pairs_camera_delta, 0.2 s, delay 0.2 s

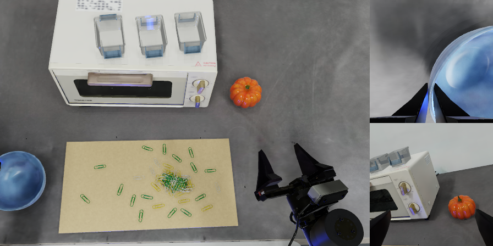R 190 59 714, -31 -85 43, 89 -10 44, 88. L -440 131 793, 16 40 90, 99 -11 -13, 5. Camera 857, 7 -41 -91

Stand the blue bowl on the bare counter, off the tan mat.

L: position x=+1 y=+4 z=+3 rotation rx=-0.6 ry=+0.2 rz=+0.4 grip=+25
